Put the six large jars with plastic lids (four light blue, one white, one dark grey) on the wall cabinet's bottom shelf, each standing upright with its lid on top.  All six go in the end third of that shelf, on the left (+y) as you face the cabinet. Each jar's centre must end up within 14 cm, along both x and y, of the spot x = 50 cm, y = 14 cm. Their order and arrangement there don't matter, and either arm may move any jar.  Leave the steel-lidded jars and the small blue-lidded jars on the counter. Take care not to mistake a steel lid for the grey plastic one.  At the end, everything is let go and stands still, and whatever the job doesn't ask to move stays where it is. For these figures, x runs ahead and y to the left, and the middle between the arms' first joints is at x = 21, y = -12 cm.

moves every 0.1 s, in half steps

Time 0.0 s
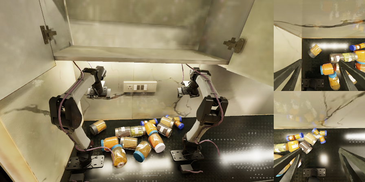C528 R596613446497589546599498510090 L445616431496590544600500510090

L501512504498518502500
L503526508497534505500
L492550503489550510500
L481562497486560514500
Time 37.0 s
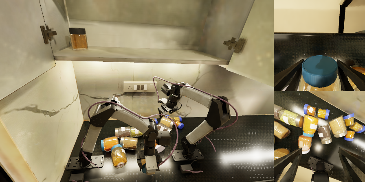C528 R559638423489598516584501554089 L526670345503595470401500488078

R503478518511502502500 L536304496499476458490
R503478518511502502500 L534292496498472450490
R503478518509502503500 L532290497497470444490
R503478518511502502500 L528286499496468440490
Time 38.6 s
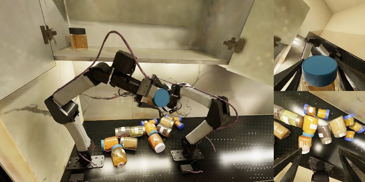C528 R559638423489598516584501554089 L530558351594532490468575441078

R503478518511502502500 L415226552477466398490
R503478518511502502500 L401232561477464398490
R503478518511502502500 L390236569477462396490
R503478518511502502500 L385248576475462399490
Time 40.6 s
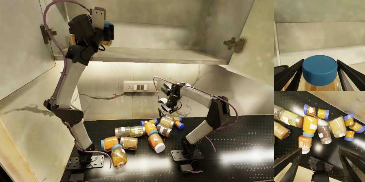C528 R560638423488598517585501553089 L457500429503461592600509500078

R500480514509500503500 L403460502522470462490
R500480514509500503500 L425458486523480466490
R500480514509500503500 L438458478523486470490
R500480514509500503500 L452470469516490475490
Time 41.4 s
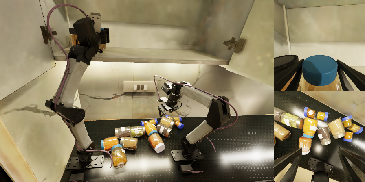C528 R559636425487597519585501553089 L447507436486471595599502515078

R501494506 L470488466508496485490
R501496504 L478494479504494489490
R501496504 L487502494501496494490
R501496504 L489502496501496496490
R501496504 L489502494501496496490
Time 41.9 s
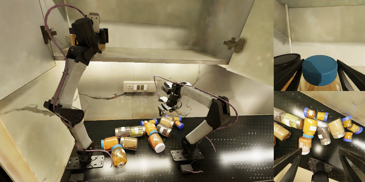C528 R559636425487597519585501553089 L447507435485471595599501515078

R501496504 L489502494501496494490
R501496504 L489502496501496494490
R500496502 L487502496501496494490
R500496502 L489502496499496496490
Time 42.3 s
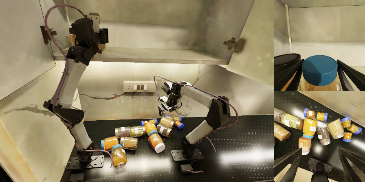C528 R559636425488597520585500553089 L447507435485471595599501515078

L489502496501496496490
L487502494501496494490
L489502496501496494490
L489502496499496496490
L489502496499496496490
L489502496499496496490
L489502494501496494490
R516500499498506498500 L493498497502498498514
R532500499498514498500 L500494498502500502513
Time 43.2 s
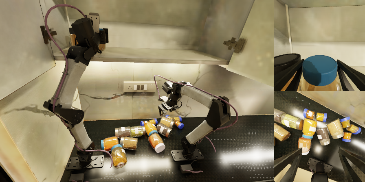C528 R560636426488597521586500552089 L447507435486472595599501515083

R557504501495526497500 L494464477516500501512
R575510500491534495500 L490430453530500499500
R606514505489550496500 L498412439539502506500
R627518510489562496500 L507404430545504513500
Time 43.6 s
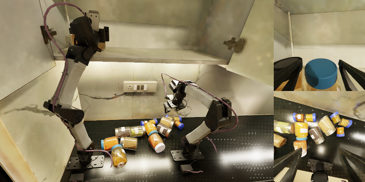C528 R574634430493597524595500530089 L447502432486465593599504516089

R642518513491570497500 L552422423538520524500
R642518513494570499500 L592442416532536533500
R624514514498558500500 L626478415518548546500
R604512517500548500500 L637508421509552553500
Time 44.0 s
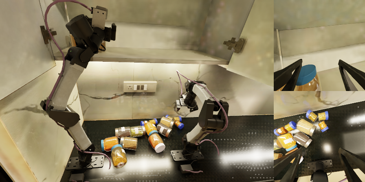C528 R597634432503597525599499490089 L465497421514456589598521495089

R571510515500532500500 L640534424503552556500
R549506512500522500500 L642552428499550559500
R520504501498510502500 L642568426499550559500
R503506491496504503500 L635578423499548559500
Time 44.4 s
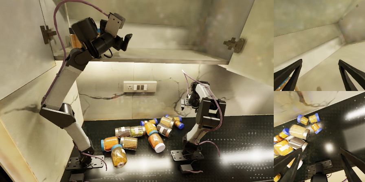C528 R605635434507596526598499478089 L489506409552467579581547466089

R494508491494500503500 L639594423500546561500
R492508491494500503500 L641604420500546561500
R494508491494500503500 L635612419500546561500
R494508491494500503500 L622616417499544559500
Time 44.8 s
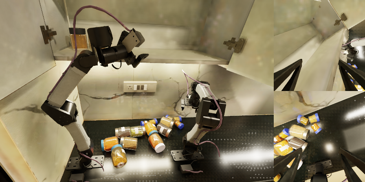C528 R605635434507596526597499478089 L512523395578490562550569448089

R494508491494500503500 L608620416499544557500
R494508491494500503500 L596620415499544553500
R494508491494500503500 L587626425499542553500
R494508491494500503500 L584632430499542555500
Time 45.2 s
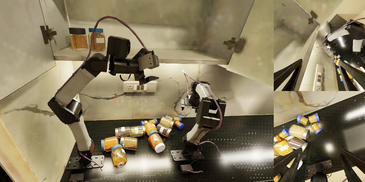C528 R605635434507596526597499478089 L528544382588518543514578439089

R494510491494500503500 L580638444495542556500
R494508491494500503500 L574642457493540556500
R495508493494500503500 L566640469493538554500
R495508493 L559636476492538552500
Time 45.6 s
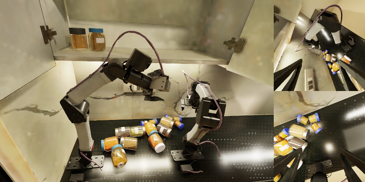C528 R605635433507597525597499478089 L540569376584549525475574438089

R495508493 L552630485490538548500
R497508492 L549626490489538546500
R497508494 L542626499487538545500
R497508494 L537630502487538543500
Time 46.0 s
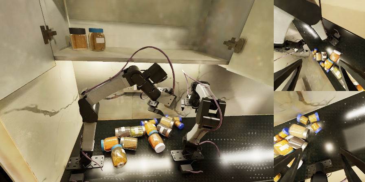C528 R605635433507597525597499478089 L547593376567573509445558440089

R495508497 L532638507485538543500
R495508497 L528642510483538543500
R495508497 L524646512480536542500
R497508494 L519646515480536540500
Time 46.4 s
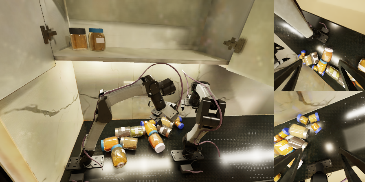C528 R605635433507597525597499478089 L551619379544589492423534446089

R497508494 L511646516480536536500
R497508496 L509644517479534532500
R495508497 L501654516477530532500
R497508496 L494666515475528532500
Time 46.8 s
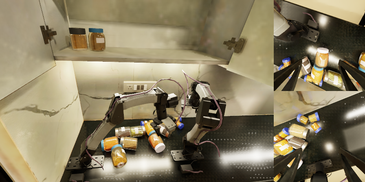C528 R605635433507597525597499478089 L551645383522595478411511456089

R497506496 L502648512481522521500
R497506496 L510628511485516510500
R497506496 L509588505490510502500
R497506496 L510558498493506497500
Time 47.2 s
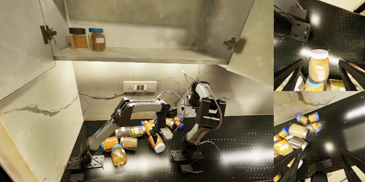C528 R605635433507597525597499478089 L550665385509595471407498462089

R497506496 L506524497
R497506496 L506500497497500496500
R497506496 L506494497
R498506498 L504494497
R498506498 L503494495
R498506498 L504494497
R498506498 L504494497
R500506498 L503494495
R500506498 L503494495
R500506498 L504494497
R498506498 L503494495
R500506498 L503494495
R500506498 L503494495
R500506498 L503494495
R498506498 L504494497
R498506498 L518530499499502492500
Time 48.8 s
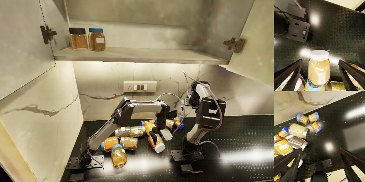C528 R605635433507597524597499478089 L550667385510595471407498463089

R500506498 L531564501500506486500
R500506498 L522590498498504490500
R500506498 L512600496497504494500
R500506498 L505586495496502499500
